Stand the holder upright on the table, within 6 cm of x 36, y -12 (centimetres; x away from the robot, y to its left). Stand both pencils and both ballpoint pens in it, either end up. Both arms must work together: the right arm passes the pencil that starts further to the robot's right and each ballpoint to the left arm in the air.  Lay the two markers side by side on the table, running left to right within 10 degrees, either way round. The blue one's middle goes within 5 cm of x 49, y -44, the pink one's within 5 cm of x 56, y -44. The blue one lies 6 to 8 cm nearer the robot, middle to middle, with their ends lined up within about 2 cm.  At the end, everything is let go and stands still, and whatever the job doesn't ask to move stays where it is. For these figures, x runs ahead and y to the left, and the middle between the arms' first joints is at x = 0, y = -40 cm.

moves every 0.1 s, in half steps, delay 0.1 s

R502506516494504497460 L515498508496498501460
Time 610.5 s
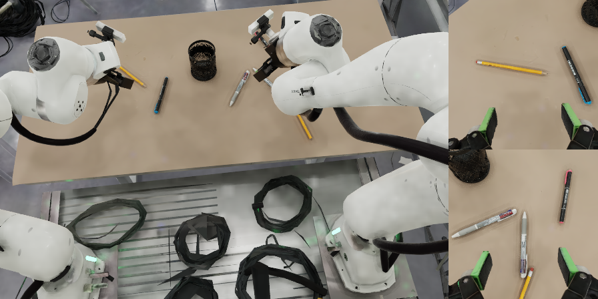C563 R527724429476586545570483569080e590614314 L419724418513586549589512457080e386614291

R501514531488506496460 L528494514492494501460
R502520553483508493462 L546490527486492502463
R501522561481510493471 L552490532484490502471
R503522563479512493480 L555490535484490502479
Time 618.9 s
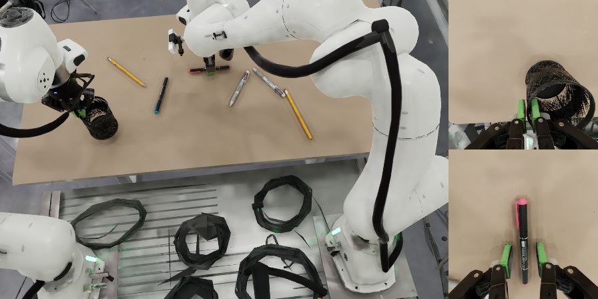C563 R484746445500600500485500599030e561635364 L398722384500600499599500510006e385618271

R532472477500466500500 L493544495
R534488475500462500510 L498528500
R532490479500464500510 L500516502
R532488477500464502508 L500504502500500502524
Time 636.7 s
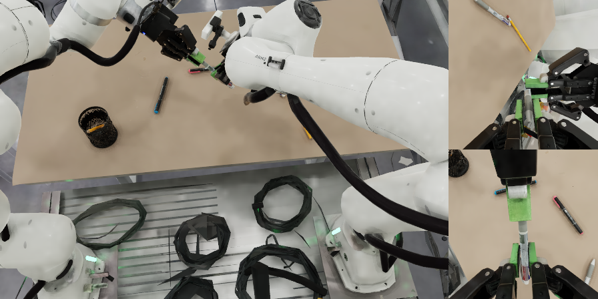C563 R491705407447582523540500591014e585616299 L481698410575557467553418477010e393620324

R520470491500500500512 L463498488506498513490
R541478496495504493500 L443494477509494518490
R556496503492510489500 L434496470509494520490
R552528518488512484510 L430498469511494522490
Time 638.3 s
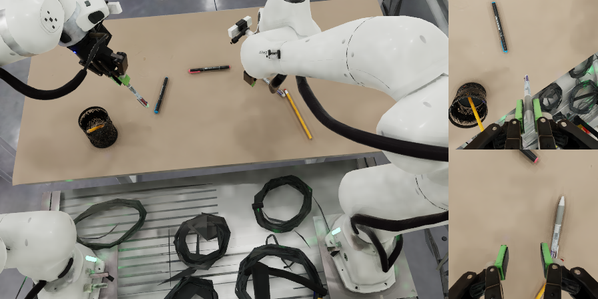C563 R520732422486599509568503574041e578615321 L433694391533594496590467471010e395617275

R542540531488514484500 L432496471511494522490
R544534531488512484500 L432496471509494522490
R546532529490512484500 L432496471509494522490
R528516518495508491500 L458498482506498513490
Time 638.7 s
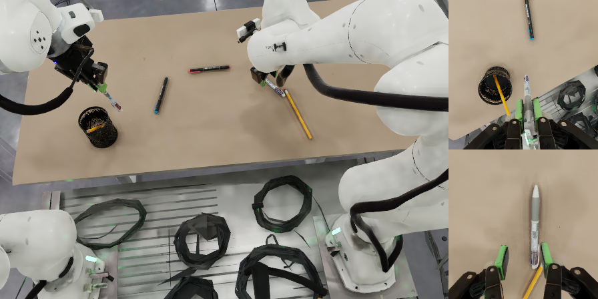C563 R529740428497600501575501567041e580616334 L419692385518598504595484473010e397621263

R507504507 L464498484506498511490
R494496497 L460498486504496513490
R499498496 L452498483506496513490
L474498486505498507490
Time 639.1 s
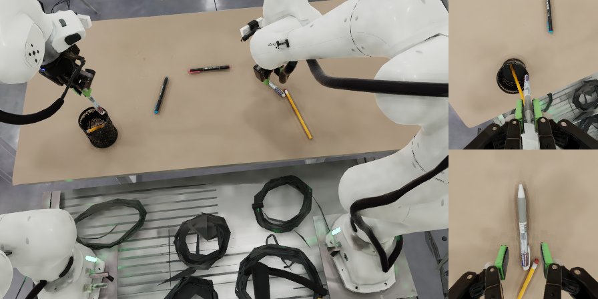C563 R531742429500600500576500565041e581617338 L411691382508599509597494474010e398625256

L479500489503498507490
L477500492503498507490
L475500492503498507490
L479500491503498505490
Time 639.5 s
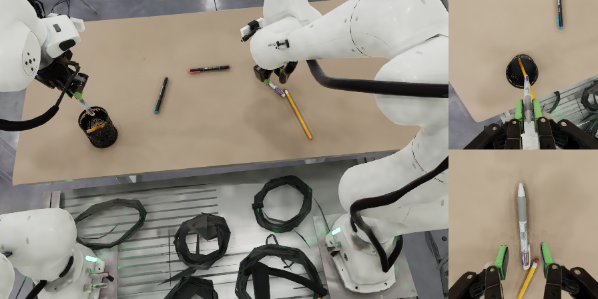C563 R532742429500600500576500565041e581617338 L407691380504599511597499476010e399627252

L481500493503498505490
L483500493503498507490
L483500493501498506490
L483500493501498504490
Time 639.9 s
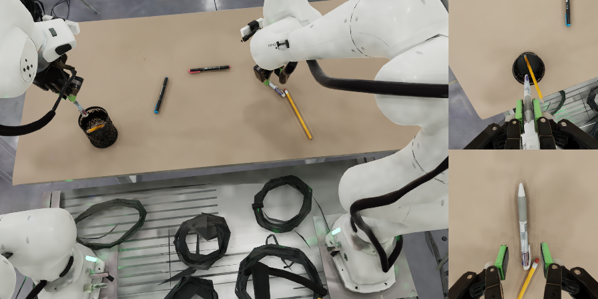C563 R532742429500600500576500565041e581617338 L403691379500599513597503476010e400629250

L488500496
L492500497
L496500497
hold
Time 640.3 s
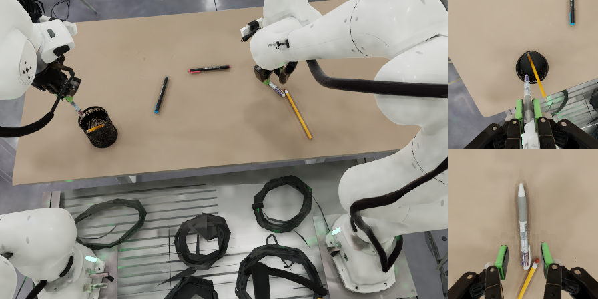C563 R532742429500600500576500565041e581617338 L402691378499599514597504477010e401630249

hold
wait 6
R500508500500500500490 L500516502
R498516500500500500490 L499532504
R498526502500500500492 L501550508
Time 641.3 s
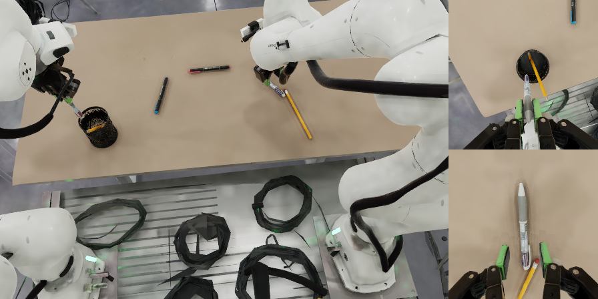C563 R532742429500600500576500565034e581617338 L401692378499599513597504477010e401630249

R497528504 L504558511
R499524504 L502558512
R502520502 L502556512
R500512502500502498470 L502552510
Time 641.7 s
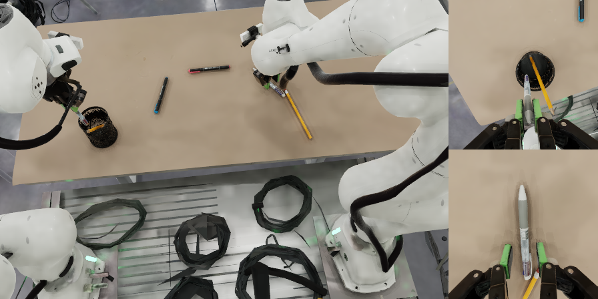C563 R531747429499600500576500565030e581618342 L401704379498599513597505477010e400629250

R500508502500502498470 L505550509
R500502502500500500473 L503544509
R500502502500500500481 L505540509
R500502502500500500490 L503534509
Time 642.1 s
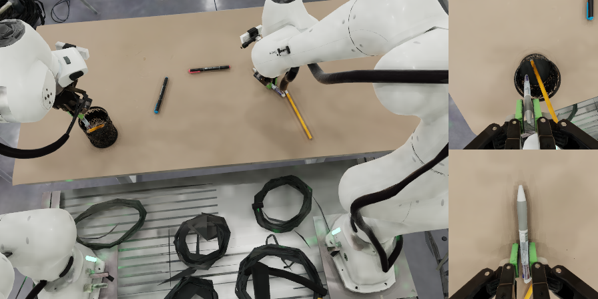C563 R531748429500600500576500564010e581618343 L401713380498599513597505477010e400627253

R500502502500500500491 L505532509
R500484502500500500491 L503520507502500500515
R500468502 L506510503502500500515
R500444498 L504502501500500500515
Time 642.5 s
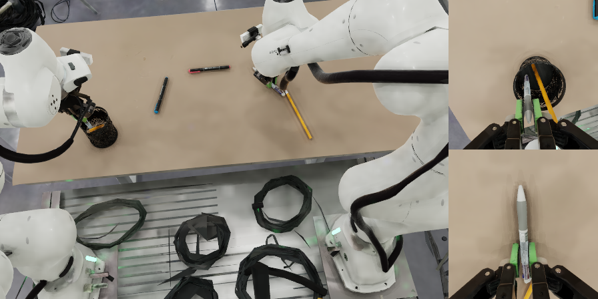C563 R531747430500600501576500564010e581618342 L401719381498599514597505477014e400625256

R501434496 L504500501500500500508
R499458496 L502472500
R498488498 L502446502
R500506498 L500452500
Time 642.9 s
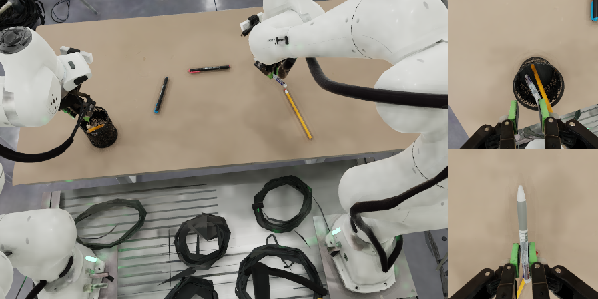C563 R531737429500600501576500564010e580616335 L401716382498599514597505477025e400626255

R500502502 L500466498
L500474500
L500464500
L500470500
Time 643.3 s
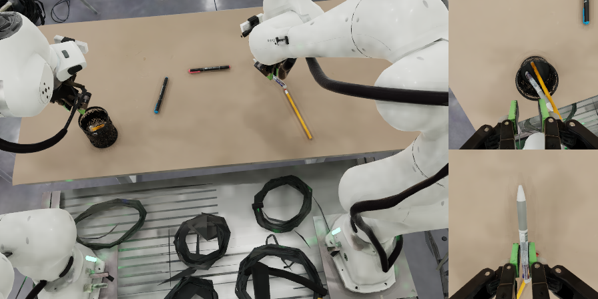C563 R531738429500600500576500564010e580616335 L401708381498599514597505476025e400627253

L500480500
L500482500
L500484500
L500484500
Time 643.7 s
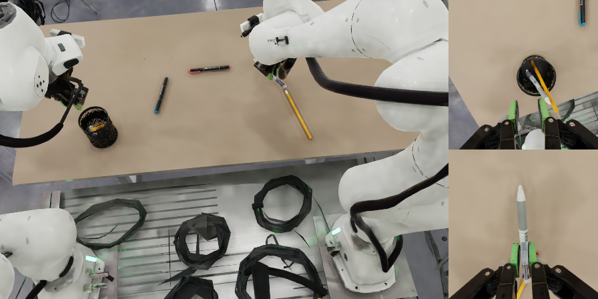C563 R531737429500600500576500565010e580616335 L401703381498599514597505476025e399627252

L500486500
L500484500
L500490500
L500496500
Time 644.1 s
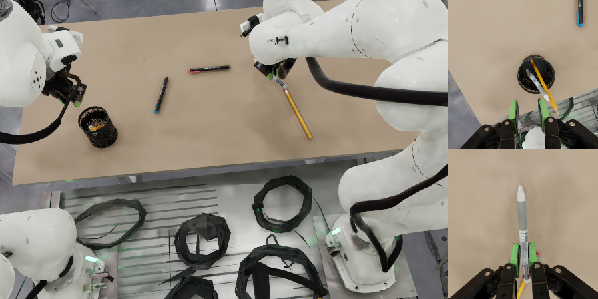C563 R531737429500600500576500565010e580616335 L401700381498599514597505476025e399627252

hold
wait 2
L517500507497500493510
L534500513494502489510
L557500523491504482508
